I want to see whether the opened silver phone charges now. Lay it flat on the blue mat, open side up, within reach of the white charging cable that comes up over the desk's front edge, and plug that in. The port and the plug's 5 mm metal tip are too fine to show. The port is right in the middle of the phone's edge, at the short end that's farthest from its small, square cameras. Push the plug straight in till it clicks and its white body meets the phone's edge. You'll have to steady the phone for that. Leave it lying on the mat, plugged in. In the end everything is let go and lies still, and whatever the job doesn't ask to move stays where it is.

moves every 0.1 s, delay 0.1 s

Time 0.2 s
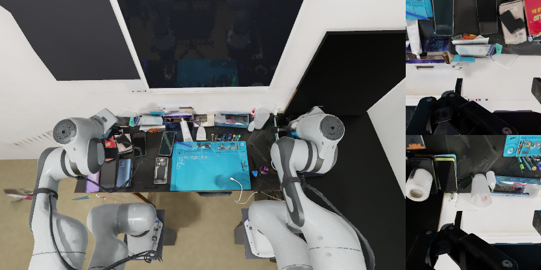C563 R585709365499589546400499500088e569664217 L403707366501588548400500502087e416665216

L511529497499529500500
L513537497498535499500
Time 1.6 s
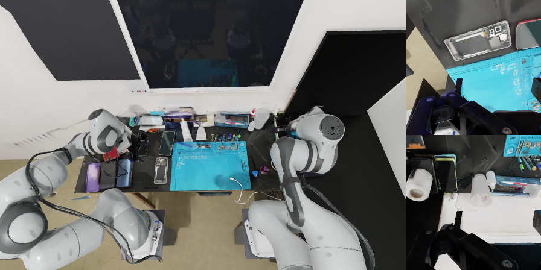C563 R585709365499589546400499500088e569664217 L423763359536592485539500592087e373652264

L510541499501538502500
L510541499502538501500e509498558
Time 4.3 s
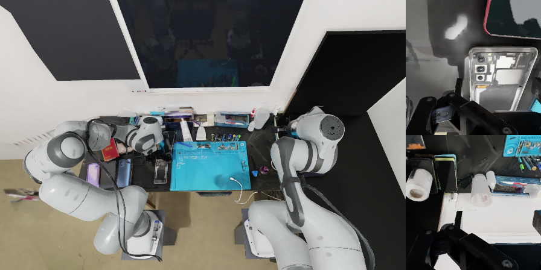C563 R585709365499589546400499500088e569664217 L433805358500594466600500500087e379659317

L501507501
L500507501
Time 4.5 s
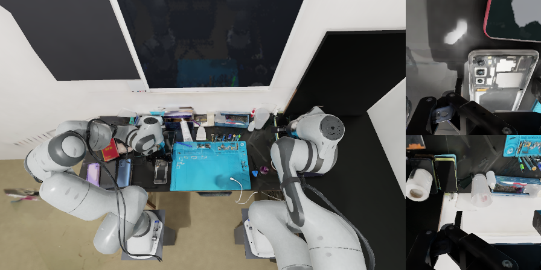C563 R585709365499589546400499500088e569664217 L433806358500594466600500500087e379660318

L500507501
L500500500
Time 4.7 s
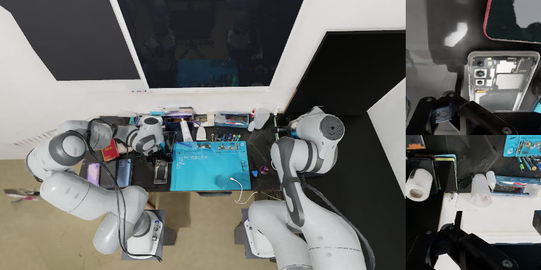C563 R585709365499589546400499500088e569664217 L433806358500594466600500500087e379660318

hold
L500499500
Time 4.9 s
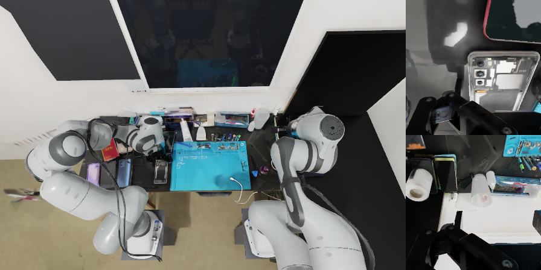C563 R585709365499589546400499500088e569664217 L433806358500594466600500500087e379660318

hold
hold
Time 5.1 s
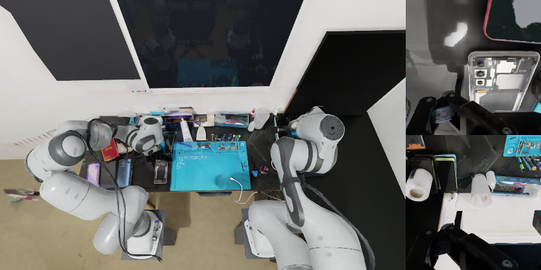C563 R585709365499589546400499500088e569664217 L433806358500594466600500500087e379660318

hold
L500497499
L501494499
L500495499
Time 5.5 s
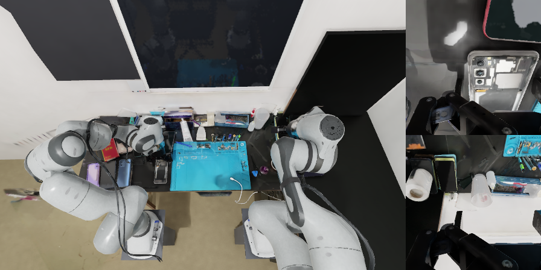C563 R585709365499589546400499500088e569664217 L433806358500594466600500500087e379659317

L500498500
hold
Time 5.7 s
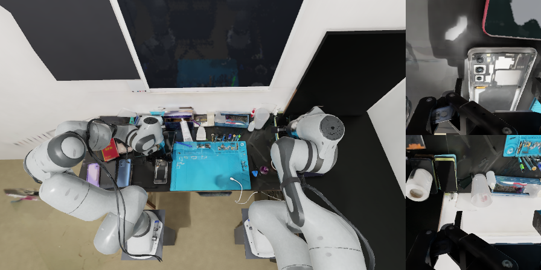C563 R585709365499589546400499500088e569664217 L433805358500594467600500500087e379659317

hold
L500500500499500500460
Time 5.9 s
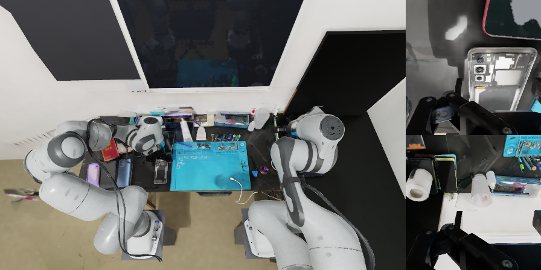C563 R585709365499589546400499500088e569664217 L433805358500594467600500500087e379659317

L500500500499500500460
R497507498499504500500 L501500500499500500460
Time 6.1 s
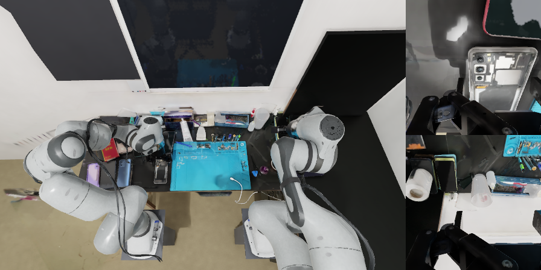C563 R585709365499589546400499500088e569664217 L433805358500594466600500500079e379659317

R493513496498509500500 L501501500500500500460
R485530490497519500500 L501495500500500500460
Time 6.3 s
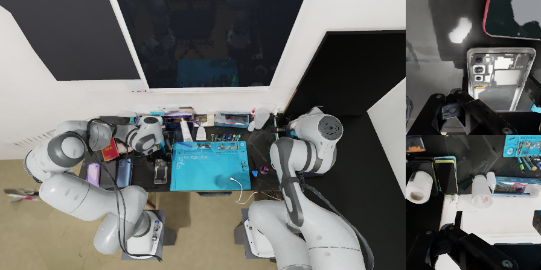C563 R584711365501589545400499504088e568664217 L433805358500594466600500500074e379659317

R479541487496527500500 L500490500500500500460
R475552484495532500500 L504479497500498501490
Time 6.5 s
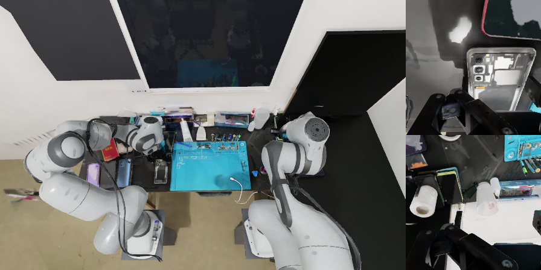C563 R581718362507591541402498521088e563665216 L434804358500594466600500500074e379658316

R472552484495535501500 L508471493500495501490
R471553483495535503500 L530475491500485501490
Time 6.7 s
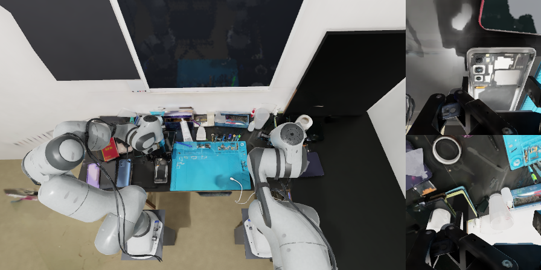C563 R575729359516592534411499545088e557666216 L435799358501594466600500503074e380656313

R470554483495535504500 L548483491500476500490
R471554484495535504500 L561494492500473500490e507502510
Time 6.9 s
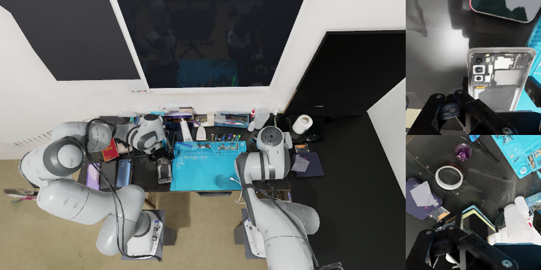C563 R569741355522594526426499567088e553665219 L442795356506594466599500517074e383653311

R470554485496534504500 L561499493500472500490e510503515
R470554486497534505500 L561502495500472500490
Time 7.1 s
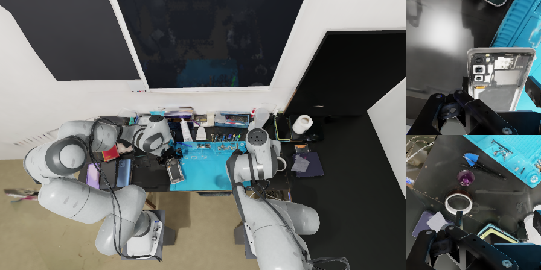C563 R563753351524596516447500585088e550661224 L455793355512594468593501538074e385653313

R470555485498535506500 L560503494500471500490
R470555485499535506500 L560503495501472501490
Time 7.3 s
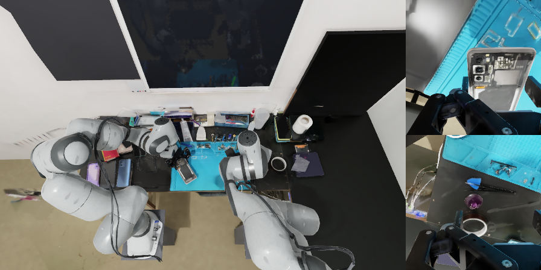C563 R557764347523597507471500596088e547656232 L469794354520594471582500557074e389654317

R470555485500534506500 L560504495501472501490
R471552486501532506500 L555507495501474500490e539500518
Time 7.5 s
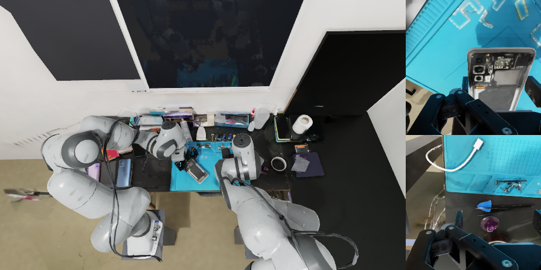C563 R550776343520598500498500600088e545650242 L482794353525594476568501574074e396653321

R473550487501530506500e490483559 L550509496501476500490e541502516
R479541490501524504500e492488555 L536514498500482500490
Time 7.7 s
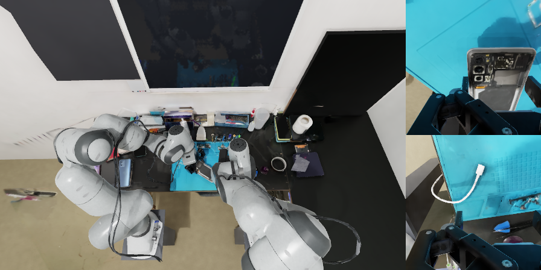C563 R545787340515599497522500598088e543646253 L494796351529594481552501585074e405653324

R483533493501518503500 L527518500501487501490
R489521496501511502500 L514515502501492501490
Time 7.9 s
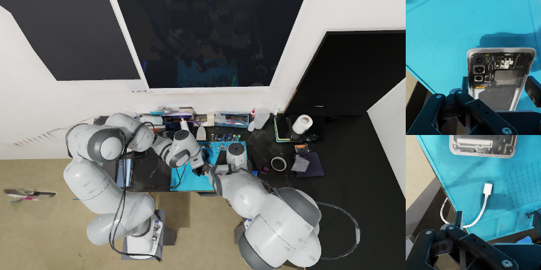C563 R541795337511599495538500592088e542643264 L501799351531594485541501591074e412654327

R494514498501506502500 L508510501501497500490e510508510
R499506500 L501504502e497506507
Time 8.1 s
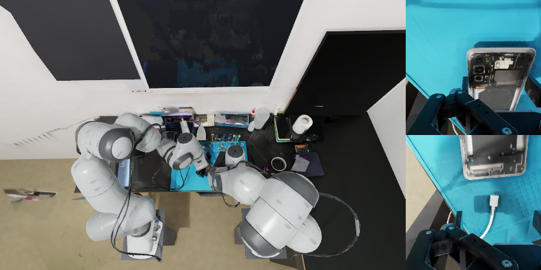C563 R539799337509599495545501589088e543642273 L504802350531594487537501593074e417655329

R499502499 L500502503
hold
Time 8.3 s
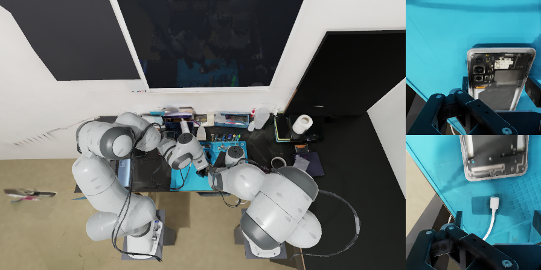C563 R538800337509600495546501589088e543642275 L504803351531594487537501593074e417657331

L501498499
L501498500
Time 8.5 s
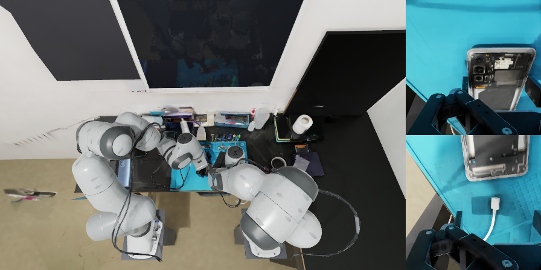C563 R538800336509600495546501589088e543642275 L504803351531594487537501593074e416657331

hold
hold
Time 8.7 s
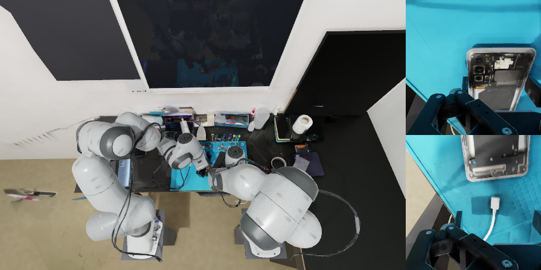C563 R538800337509599495546501589088e543642275 L504803351531594487537500593074e417657331

hold
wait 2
R500503500500501500460 L500502500
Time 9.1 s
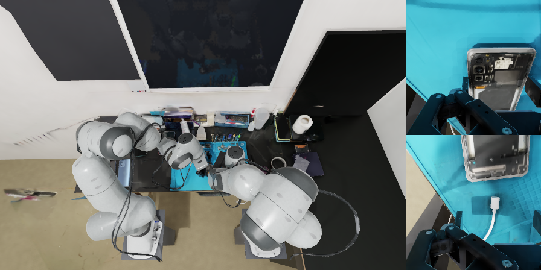C563 R538800336509599495546500589088e543642275 L504803351531594487537500593074e417657331

R500506499500502500460 L500504500
R500506500500502500460 L500504500
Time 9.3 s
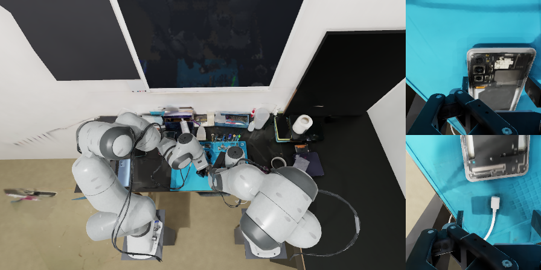C563 R538800336509599495546500589085e543642275 L504803351531594487537500593074e417657331

R499505500500501500462 L501504500
R499506500500500500472 L501505500e494508509
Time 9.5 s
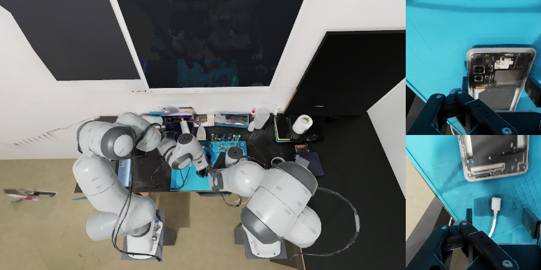C563 R539801336509599495548500588060e544642279 L503803351531594487537501593074e417657331

R498505500500500500482 L501506500e493510511
R499502501500501501491e496502501 L501507501
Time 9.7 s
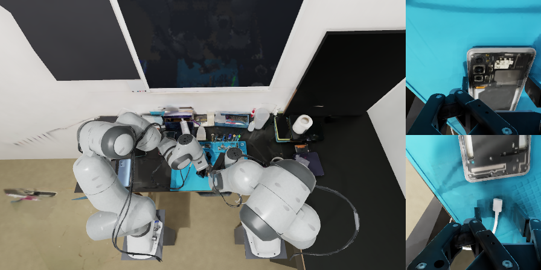C563 R539803336510599495548500588041e544642280 L504804351531594488537500593074e416658332

R500500500 L500500500
R500500500 L500500500500500500490
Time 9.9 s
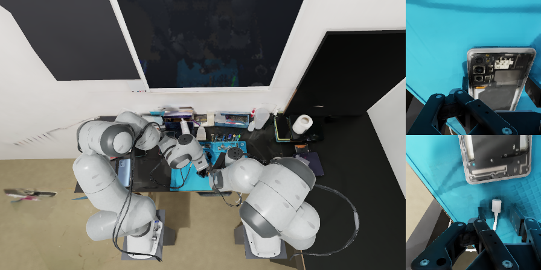C563 R539803336509599495549500587037e543642281 L504804351532594488537500593074e415659333

hold
hold
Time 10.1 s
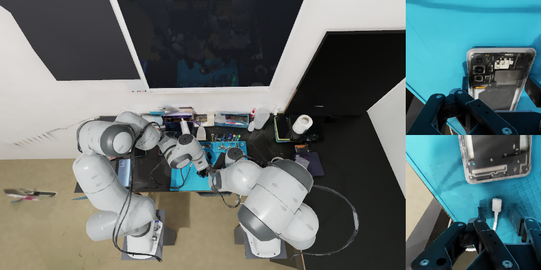C563 R539803336509599495549500587037e542642280 L504804351532594488536500593074e415659333

hold
Re506498506
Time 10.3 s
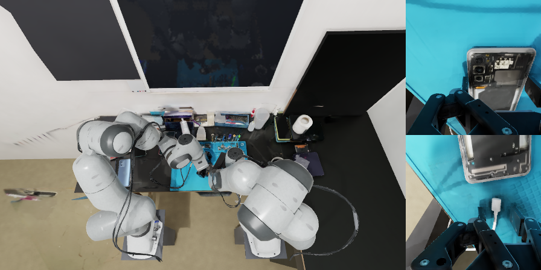C563 R539803336509599495549500587037e542642280 L504804351532594488536500593074e415659333

Re505498505
hold
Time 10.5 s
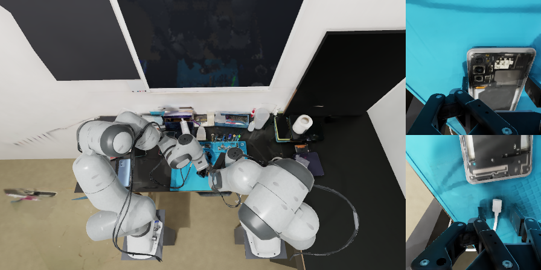C563 R539803336509599495548500587037e543642281 L504804351532594488536500593074e415659333

hold
hold
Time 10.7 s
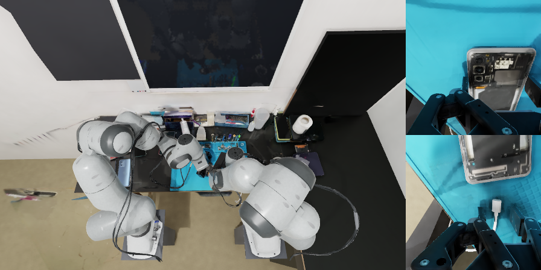C563 R539803336509599494549501587037e544642282 L504804351532594488536500593074e415659333

hold
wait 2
R498499500500500500463
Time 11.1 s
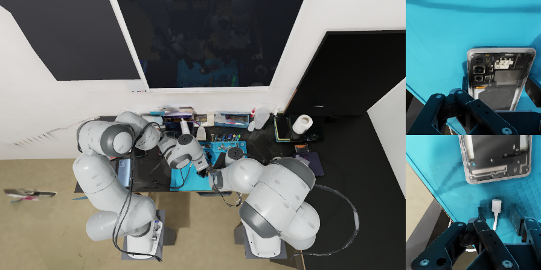C563 R539803336509599495549500587037e544642281 L504804351532594488536500593074e415659333

R496499501500499500463
R497499501500499500466
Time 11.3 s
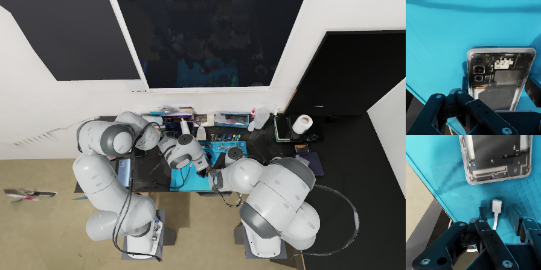C563 R538803336509599495548500588029e543642281 L504804351532594488536500593074e415659333

R499500500500500500476
R500500500500500500486
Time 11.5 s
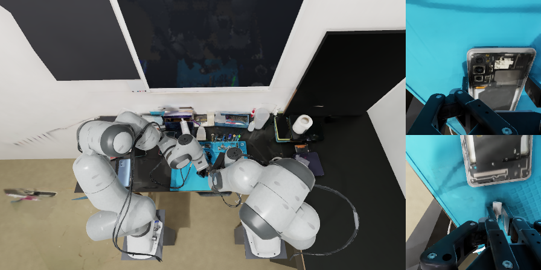C563 R538803336509599495548500588012e543642281 L504804351532594488536500593074e415659333

R500500500500500500491
R500500500500500500491
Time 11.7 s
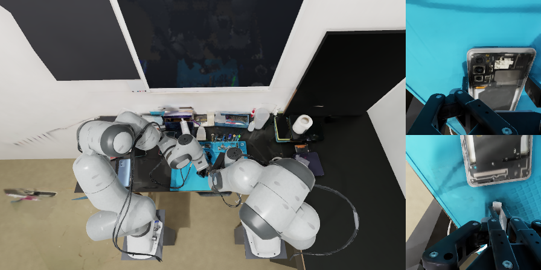C563 R538803336509599495548500588010e543642281 L504804351532594488536500593074e415659333

R500500500499500500491
R499499501500498502491
R498498503501496503491 L500499500
R495499505503493506491 L500498500
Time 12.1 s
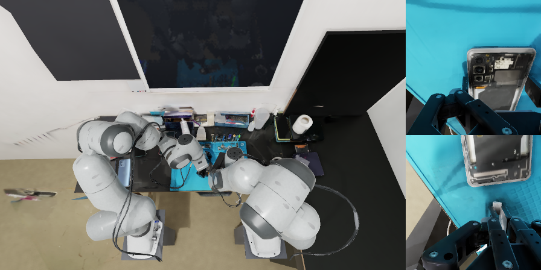C563 R537802337508600496546500589010e544641281 L504804351532594488536500593074e415659333

R494501506503491507491 L500497500
R495502505502494506491 L500498500e490504503
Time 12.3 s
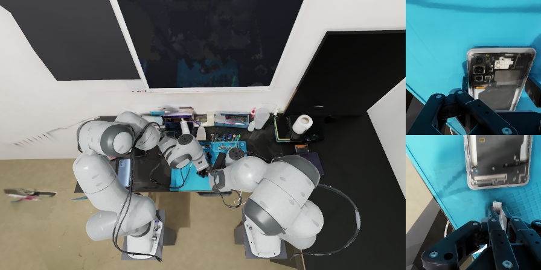C563 R536802338504600498540500591010e548641284 L504804351532594488536500593074e415659333

R497502505501497504491e510499515 Le488506505
R497501502e500501503
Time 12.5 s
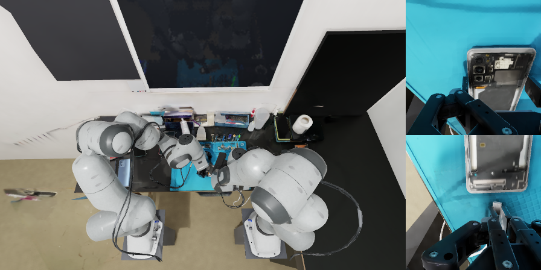C563 R536803339500600499537501593010e552640289 L504804351532594488537500593074e414659333

hold
L501498499
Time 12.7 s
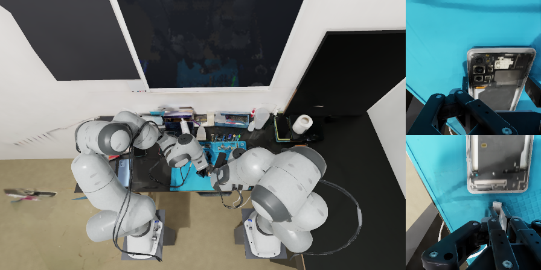C563 R535803339499600500536500593010e552640290 L504804351532594488536500593074e413660334

hold
hold
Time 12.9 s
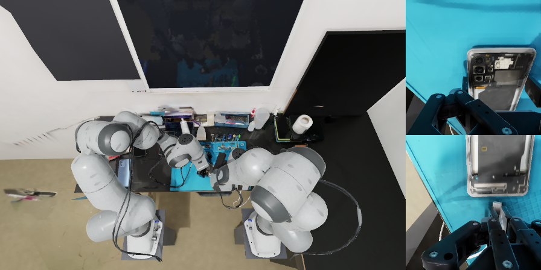C563 R535803339499600500536500593010e551640290 L505803351532594488537500593074e413660334

hold
hold
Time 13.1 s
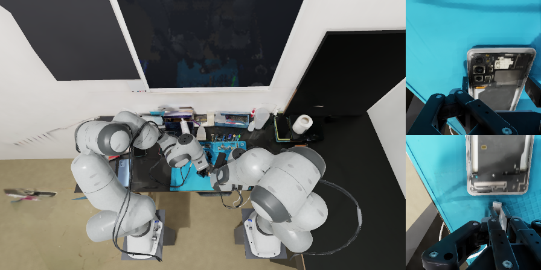C563 R535803339499600500536500593010e551640290 L504803351532594488536499593074e413660334

hold
hold
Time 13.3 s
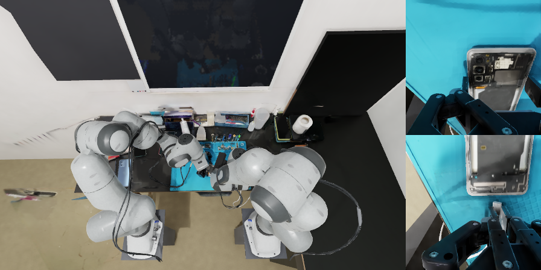C563 R535803339499600500536500593010e551640290 L504803351532594488536500593074e412660334

hold
R500499499500499500491
hold
